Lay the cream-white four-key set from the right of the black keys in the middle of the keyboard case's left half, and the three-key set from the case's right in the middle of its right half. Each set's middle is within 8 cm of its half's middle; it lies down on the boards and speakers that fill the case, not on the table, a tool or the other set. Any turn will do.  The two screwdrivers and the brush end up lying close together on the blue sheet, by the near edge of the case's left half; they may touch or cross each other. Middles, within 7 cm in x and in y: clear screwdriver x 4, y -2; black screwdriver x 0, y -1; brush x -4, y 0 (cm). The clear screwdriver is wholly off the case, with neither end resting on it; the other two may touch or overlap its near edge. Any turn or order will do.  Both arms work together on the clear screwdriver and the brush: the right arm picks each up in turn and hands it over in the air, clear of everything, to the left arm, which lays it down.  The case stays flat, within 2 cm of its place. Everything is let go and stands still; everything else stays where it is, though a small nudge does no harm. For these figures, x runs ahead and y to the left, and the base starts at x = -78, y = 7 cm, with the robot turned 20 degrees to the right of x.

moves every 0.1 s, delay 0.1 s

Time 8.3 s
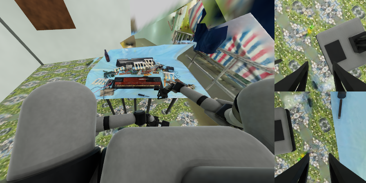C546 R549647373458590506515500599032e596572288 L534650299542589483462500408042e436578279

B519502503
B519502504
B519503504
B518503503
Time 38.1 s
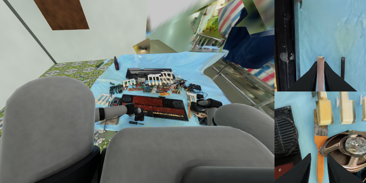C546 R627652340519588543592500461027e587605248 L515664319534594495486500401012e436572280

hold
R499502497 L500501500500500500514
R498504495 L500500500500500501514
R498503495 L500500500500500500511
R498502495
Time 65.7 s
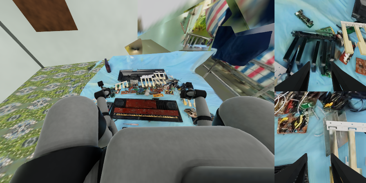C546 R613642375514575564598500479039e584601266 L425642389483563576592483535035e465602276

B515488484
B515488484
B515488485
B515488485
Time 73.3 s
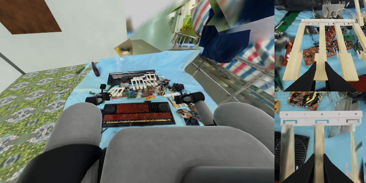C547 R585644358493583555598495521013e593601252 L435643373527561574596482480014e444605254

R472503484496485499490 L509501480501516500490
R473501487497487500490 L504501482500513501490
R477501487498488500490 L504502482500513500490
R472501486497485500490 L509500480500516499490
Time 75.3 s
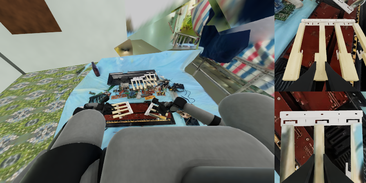C547 R542656334465591521555502584013e607582262 L451651337580557520536481409014e425593242

R497504498 L499514501
R498502498 L501507501
R499502498 L500501502
R499502498e501497503
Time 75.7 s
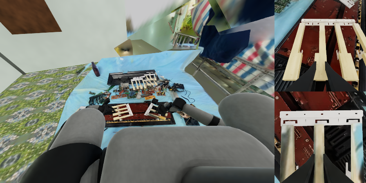C547 R542656334464591522555502584013e607583262 L451655338580557520536481409014e426594243

R499502498499500500530e501497503 L500500500500500501524
R500502498499500500530 L500500500500500501524
R501500500500501500523 L500500500500500500519
R501500500500501500505
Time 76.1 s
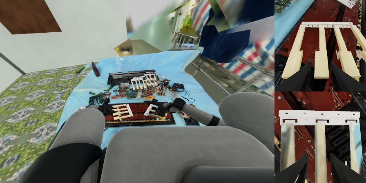C547 R541656334463591521554503584041e607582263 L451655338580557520536481409036e426594243

hold
hold
hold
R500487500 L497490499
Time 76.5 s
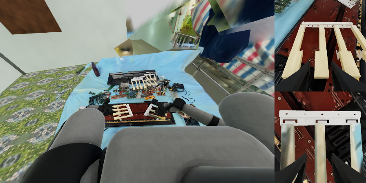C547 R541656334463591521554503584042e607582263 L451655338580557520536481409036e426593243

R500474500 L495479499
R501466503 L493473499
R502466504 L493476496
R502481501e507485506 L496484494
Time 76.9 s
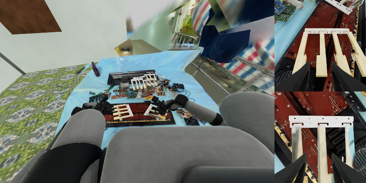C547 R540646333463591520555504584042e609579264 L448645338580557521536482409036e423591241

R501493501e505488506 L497490496e492491497
R503500501 L498494497e493492499
R502501500 L497494498
L498493498
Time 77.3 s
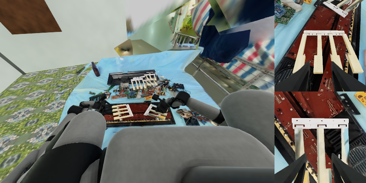C547 R540643334463591521555503584042e610576265 L448641337580556520536482408036e421589240

L498493498
Re503491505 L499494499
Re502491505 L500497499
R503498503 L500499498
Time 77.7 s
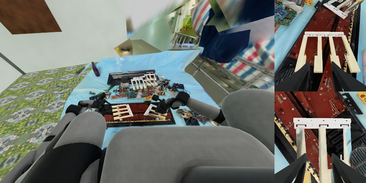C547 R540644333463591520554504584042e611575266 L447639337580557520536482409036e421588239

R501499503 L500499498
hold
hold
hold
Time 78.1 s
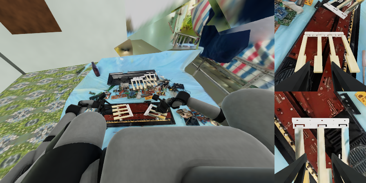C547 R540643334463591521555503584042e611574266 L447639337580557520536482409036e421588239

hold
hold
hold
hold
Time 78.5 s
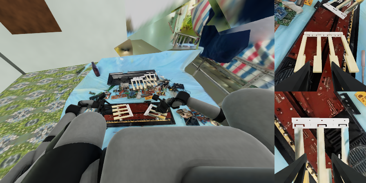C547 R541643334464591521555503584042e611574266 L447639337580557520536482409036e421588239

hold
hold
hold
hold
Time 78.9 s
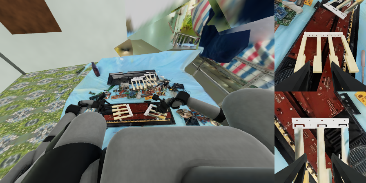C547 R540644334464591521555503584042e611574266 L447639337580557520536481409036e421588239

hold
hold
hold
hold
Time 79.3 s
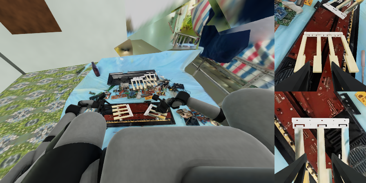C547 R540644334464591521555503584042e611574266 L447639337580556520536481409036e421588239

done
